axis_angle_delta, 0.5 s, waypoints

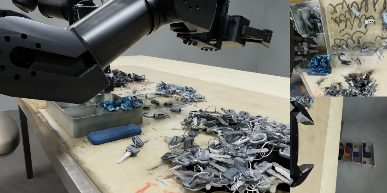R 566 -239 194, 95 11 -28, 12 -99 3, 107. L 302 -1 74, 0 -37 -93, -7 -93 37, 12. Camera 6 -637 226, 54 81 -25, 83 -55 1

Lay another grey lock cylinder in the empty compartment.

left position: -1.3 -1.6 -0.2; rotation: -0.60 0.32 0.73 3.6; gripper: 0.0
